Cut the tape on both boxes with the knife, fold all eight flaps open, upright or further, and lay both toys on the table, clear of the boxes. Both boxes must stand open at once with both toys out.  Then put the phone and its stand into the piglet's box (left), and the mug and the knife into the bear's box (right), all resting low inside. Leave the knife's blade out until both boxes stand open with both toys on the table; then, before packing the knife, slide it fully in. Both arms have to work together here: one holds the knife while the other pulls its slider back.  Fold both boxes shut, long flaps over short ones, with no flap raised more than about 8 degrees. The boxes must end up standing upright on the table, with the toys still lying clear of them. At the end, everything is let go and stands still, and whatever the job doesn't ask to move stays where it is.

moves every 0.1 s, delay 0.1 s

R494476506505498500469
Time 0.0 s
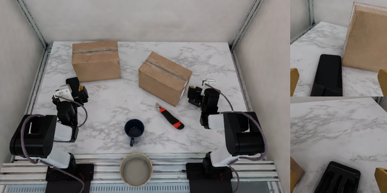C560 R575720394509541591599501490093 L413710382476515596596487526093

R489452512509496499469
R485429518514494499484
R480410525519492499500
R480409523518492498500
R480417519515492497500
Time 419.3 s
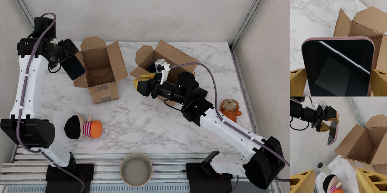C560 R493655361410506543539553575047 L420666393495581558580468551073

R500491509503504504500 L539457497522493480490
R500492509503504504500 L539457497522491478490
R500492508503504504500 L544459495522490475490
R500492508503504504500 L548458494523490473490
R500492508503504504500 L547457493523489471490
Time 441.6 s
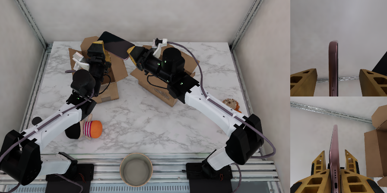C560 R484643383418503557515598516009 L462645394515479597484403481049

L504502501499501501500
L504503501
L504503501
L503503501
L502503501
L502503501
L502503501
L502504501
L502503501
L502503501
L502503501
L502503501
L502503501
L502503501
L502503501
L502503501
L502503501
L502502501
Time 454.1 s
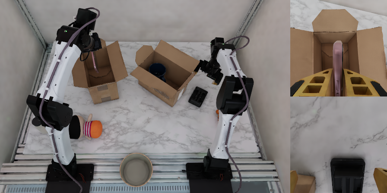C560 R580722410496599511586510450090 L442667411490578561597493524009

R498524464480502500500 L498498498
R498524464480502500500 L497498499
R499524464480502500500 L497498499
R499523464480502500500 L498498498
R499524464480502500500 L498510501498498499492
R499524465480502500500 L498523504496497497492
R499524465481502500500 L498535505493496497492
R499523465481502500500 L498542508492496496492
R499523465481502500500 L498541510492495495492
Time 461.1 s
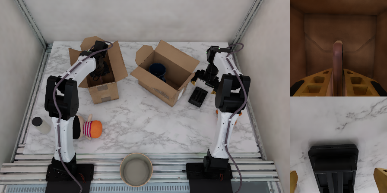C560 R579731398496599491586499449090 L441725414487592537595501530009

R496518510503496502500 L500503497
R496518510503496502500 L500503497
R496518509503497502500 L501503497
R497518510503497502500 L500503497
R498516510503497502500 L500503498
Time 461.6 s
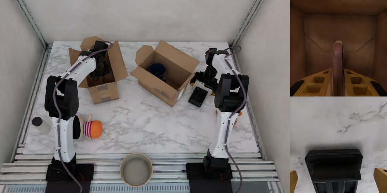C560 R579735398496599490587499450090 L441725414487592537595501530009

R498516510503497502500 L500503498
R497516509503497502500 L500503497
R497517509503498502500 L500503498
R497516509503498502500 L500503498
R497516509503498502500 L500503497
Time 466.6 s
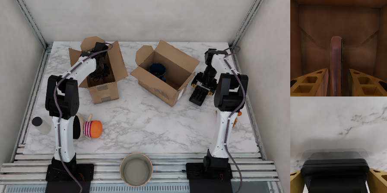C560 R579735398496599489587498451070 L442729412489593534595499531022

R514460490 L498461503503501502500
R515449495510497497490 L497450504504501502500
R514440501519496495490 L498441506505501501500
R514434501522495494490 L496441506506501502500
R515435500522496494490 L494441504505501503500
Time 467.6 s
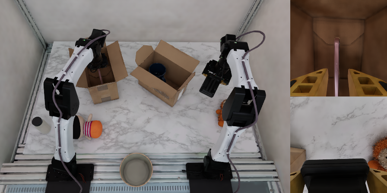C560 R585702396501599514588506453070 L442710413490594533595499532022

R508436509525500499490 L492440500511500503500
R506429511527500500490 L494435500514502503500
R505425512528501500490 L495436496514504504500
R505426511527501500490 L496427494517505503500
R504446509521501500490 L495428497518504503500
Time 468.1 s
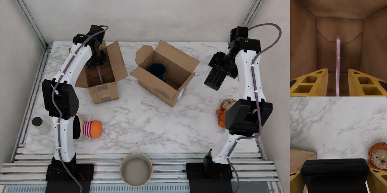C560 R587683397503594534588514454070 L442703412490593534594499533022

R503447507521501500490 L497424497520505504500
R503444506522501500490 L498425497520505504500
R483435502525497506490 L497423499522506505500
R462428496528493510490 L496418501525505506500
R465441496524493510490 L494425503523504506500
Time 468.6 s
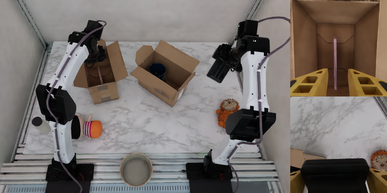C560 R586669396502587549588522457070 L443691410492590543595495529022

R461450496521491511490 L493428503523503505500
R463461498518491512490 L493431504522503505500
R459465499517490513490 L493430503522503505500
R465469500516492511490 L493432503522503505500
R463471500516491512490 L507433496522507501540
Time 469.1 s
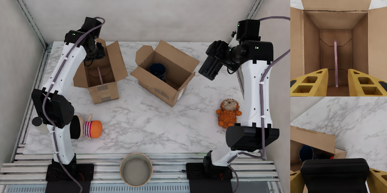C560 R572657390486580559587538469070 L443683409491587549596495527022

R460473500516490513490 L520434489521511497540
R453475501516488515490 L531437484520514494528
R462475504516490512490 L526446488518512494509
R462477506515490513490 L526449487517512493505
R459481507514490514490 L526451485517513493500
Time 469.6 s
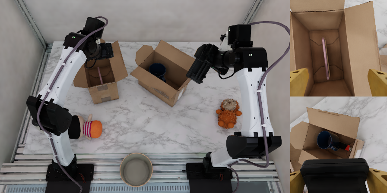C560 R558655385471576558585549479070 L452675404500583556598489517069

R452486506513488516490 L530447480517515492500
R460484507513490514490 L525446484518513492500
R461484510513490514490 L524444483519513491500
R459485511513490515490 L523446481519513491500
R452490510511488516490 L526446477518514491500
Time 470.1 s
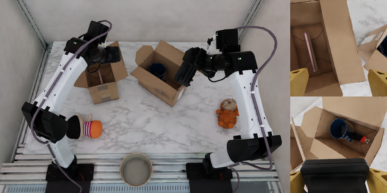C560 R545659383457573553580558485070 L462672397514581557598480505070

R460488510511489514490 L523446482518513492500
R460487512512489515490 L523446481519513491500
R457489515511489516490 L521449479518514490500
R450496515510487517490 L524450474518515490500
R456493515510489515490 L521449480518513490500
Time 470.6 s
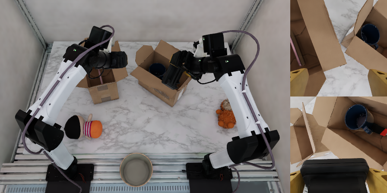C560 R531663382443569546575566493070 L472668389527578557596472492070

R455493517510489517490 L522449479518514489500
R452491519511488518490 L523451477518515489500
R447490518512486520490 L526453472518516488500
R461486517512489516490 L530454468518518487500
R478482515512493512490 L531455468517519486500
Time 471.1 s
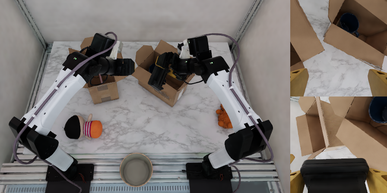C560 R516667383430561538566575500070 L482665379542574553591464477070

R491478513513497509490 L528456473517518486500
R493478512512497508490 L526461479516516487500
R493480511512497508490 L523464484516514488500
R493480510511497507490 L521465487516513489500
R493480510511497507490 L517463489516511489500
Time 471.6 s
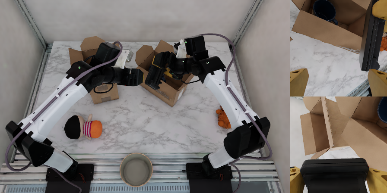C560 R514667384428559537564577502070 L493667369557570543582456463070

R493481509511497507490 L514461491517510489500
R493481509511497507490 L511460493517508490500
R493481509511497507490 L510460494517508490500
R494481510511497507490 L509459495517507490500
R494481510511497507490 L504460498516504491500
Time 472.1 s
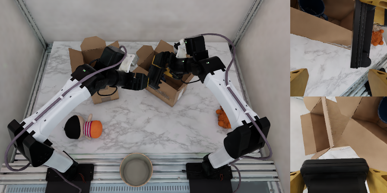C560 R514667384428558537564577503070 L498669367562568538578453458070

R494482509511497507490 L499461501515502493500
R494483509510498506490 L497461503515501493500
R495484509510498506490 L497460503515501493500
R495484508509498506490 L498460502515501493500
R495484508509498506490 L498460502515502493500
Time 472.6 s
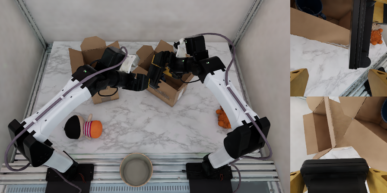C560 R513666384427557537563578504070 L499669366563568538577453457070

R495484508509498505490 L498461502515501493500
R495485508509498505490 L498460502515501493500
R496484508510498505490 L499460501515502493500
R496485508509498505490 L498461502515501493500
R496485508509498505490 L498460502515501493500
R496485508509499505490 L498460502515501493500
R496485508509498505490 L498460502515501493500
R496485509509498505490 L498460502515501493500
R496485508509498505490 L498460502515501493500
R495484508509498505490 L498462502515501493500
R495485508509498505490 L498469503512501495500
R496485508509498505490 L499480504509500497500
R496485508509499505490 L501491505505500499500
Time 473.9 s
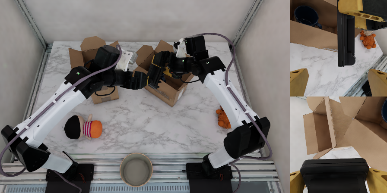C560 R513666384427557537563578504070 L498661365567561543574453452070

R496484508509498505490 L501493505504500499500
R496485508509498505490 L501493505504500499500
R496485508509498505490 L501494505504500499500
R496485508509499505490 L501494504504500500500
R495484508509498505490 L501494504503500500500
R496484508509498505490 L501494504503500500500
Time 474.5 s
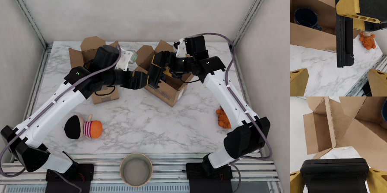C560 R513666384427557537563578504070 L498660366567560543574453451070

R496485508509498505490 L500494504503499500500
R496485508509499505490 L501495504503499500500
R496485509509499505490 L500495504503499500500
R498493504505499502490 L509502504500500497500
R501501499500499498490 L518508503497502495500
R501498499 L522514504495502495500
R501494501502500501490 L524521503492502495500
R500489506505500502490 L523525506492501497500
R499487509507500503490 L521525508493500498500
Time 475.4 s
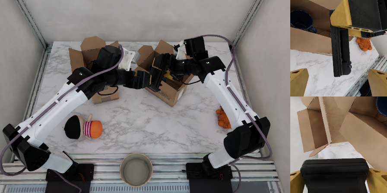C560 R514668382428561533564577500070 L502661366570558542571450450070

R498487509507500503490 L519522510496499499500
R498486509507500503490 L517520510497498499500
R497486508507499503490 L514518510497498500500
R498486508507499503490 L512518510497498500500
R498486508507500503490 L511518510498497501500
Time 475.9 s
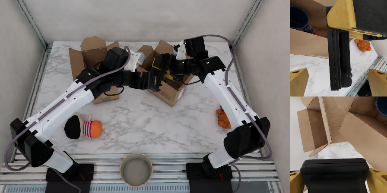C560 R514668382428561533564576499070 L506665368571558541570448451070

R497486509507499503490 L512517509498497501500
R497486509508499503490 L511517508498498501500
R497486509508499503490 L506515508497498501500
R497486509508499503490 L502512507497498501500
R497486509508499503490 L501511507498498501500
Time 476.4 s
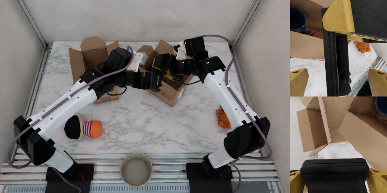C560 R514668382428561533565576499070 L509666369572557540569447451070

R497486509508500503490 L502511506498498501500
R497486509508499503490 L502512506498498502500
R497486509507499503490 L502512506498498502500
R497487508507499503490 L502511506498498502500
R497486508507499503490 L502512506498498501500
R497488508507499503490 L502512506498498501500
R497488508507499503490 L502511506498498501500
R497488508507499503490 L502511506498498502500
R497488508507499503490 L502511506498498502500
R497488508507499503490 L502511506498498501500
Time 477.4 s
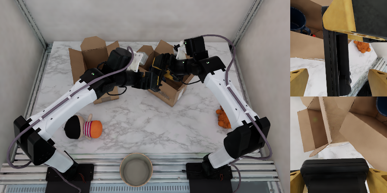C560 R514668382428561534564577500070 L509666369572557540569447451070

R498488507506499502490 L502511506498498501500
R498491505505499502490 L502511506498498502500
R499493503503500501490 L502512506498498502500
R499496502 L502511506498498501500
R500497501 L502511506498498501500
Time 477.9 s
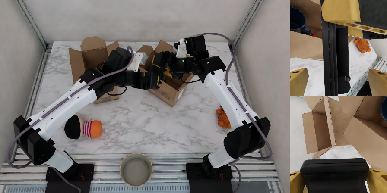C560 R514666383427558536563578503070 L509666369572557540569447451070

R500497501 L502511506498498502500
R500497501 L502511506498498502500
R500497501 L502512506498498502500
R500497501 L502511506498498501500
R500497501 L502511506498498501500
R500497501 L502512506498498502500
R500498501 L502511506498498502500
R500498501 L502512506498498502500
L502511506498498501500
L502511505498498501500
L503517508496498502500
L504521511495497503500
L505524512494496503500
L504522512495496503500
L502517510496497502500
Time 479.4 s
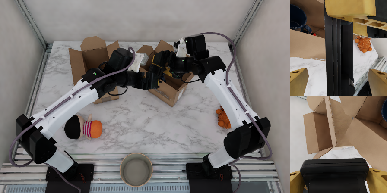C560 R513665384427557537563578504070 L509669369571559539570447452070

L501512509497497501500
L500505505499498500500
L499498502501499500500
L499499502
L499499502
L499499502
L499499502
L498499502
L499499502
L499499502
L499499502
L499499502
L499499502
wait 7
L500500500500500500460
L500501499500500500460
L500500499500500500460
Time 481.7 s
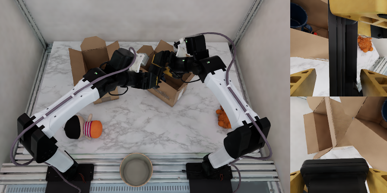C560 R513665384427557537563578504070 L510669370571559539570447452041

L498503500500499501469
R501501498 L497504500500499502473
R501501498 L497504500499499502473
R501501498 L497504500499499502473
R501501498 L497504500
R501501498 L497504500
R501501498 L497504500
R501501498 L497504500
R501501498 L497504500
R501501498 L497504500
R501501498 L497504500
R500501498 L497504500
R501501498 L497503500
R501501498 L497503500
R500501498 L497503500
R500501498 L497503500
R501501498 L497503500
R501501498 L497503500
R501501498 L497503500
R501501498 L497503500
R501501498 L497503500
R500501498 L497503500
R500501498 L497503500
L498503500
R500501499500499500522 L498503500
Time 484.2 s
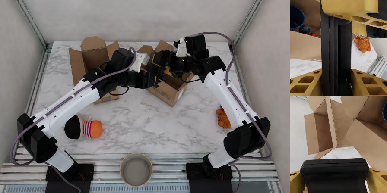C560 R513665384426557537562578505070 L510669370572558539569447451028

R501501499500500500522 L498503500
R500501499500500500520 L498503500
L506494499502502496490
L512489498503504494490
L513488498503505493490
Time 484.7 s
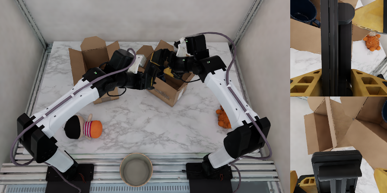C560 R514665384426557537562578504091 L506673370565564540576451457028

L513487498503505493490
L514487497503505493490
R508493493 L514487497503505493490
R517485488500498500500 L514487498503505493490
R524480485 L514487498503505493490
R525477484 L514487498504505492490
R520481483 L501482505504500494490
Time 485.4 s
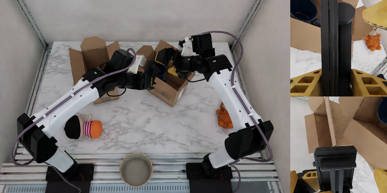C560 R519661383427557538562578504091 L506673370565565540576451457028

R515487483 L488478512504495495490
R513491485 L477475518504491496490
R510494488 L481471515504493495490
R505497492 L481463512506492495490
R500499496500499500500 L480458511506491495490
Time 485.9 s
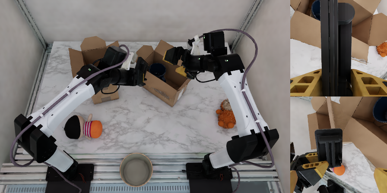C560 R525656379426557537562578504091 L495674375556569546583455467028

R498501499 L475457512506489496490
R498501499 L482462510506492496490
R498501499 L481465509505490498490
L479467508503489501490
L481469509503489501490
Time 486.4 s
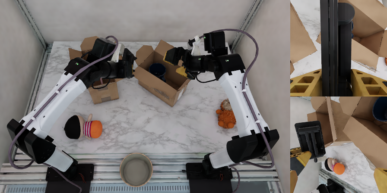C560 R525656379426557537562578504091 L483666379544571556590460480028

L478476515502486504490
L478489518499485508490
L477504525496483512490
R499503501 L475515530495482515490
R499503501 L474523530494482515490
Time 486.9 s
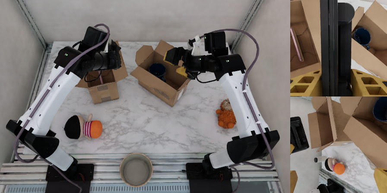C560 R525656378426557537562578505091 L469658384522575563596473498028

R499502501 L473526529494483514490
L479520525496486510490
L479518525498487509490
L479519525498488508490
L479520526498488508490
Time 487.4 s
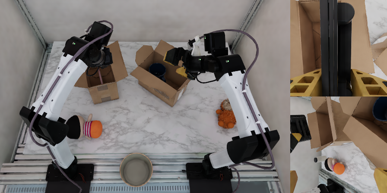C560 R525656378426557537562578505091 L455666391493582557598494520028

L480520525498489507490
L485519522498491506490
L489516518499492504490
L493512517500494503490
L496511515500495502490
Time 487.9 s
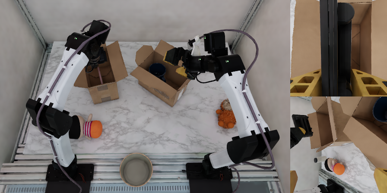C560 R525656379426556537562578505091 L444673396476583550594508532028

L498510515501496501490
L500510514501496500490
L501511514501496500490
L504511513
L509509512501499498490
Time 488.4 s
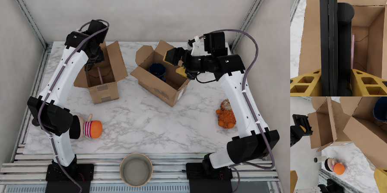C560 R525656379426556537562578505091 L440674397470583548592512536028

L514506512502501497490
L516505511502502496490
L516505511502502496490
L515506511502502497490
L515506511502502497490
L515506511502502497490
L515506511502502497490
L515506511502502497490
L513505511502501497490
L512503510502501496490
L510499508503501496490
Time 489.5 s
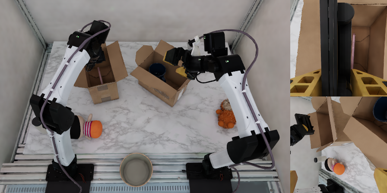C560 R525656379426556537562578505091 L441676398470583547592513536028

L507497506503501496490
L507497505503501496490
L507497505503501496490
L507497504503501496490
L507497504503501496490
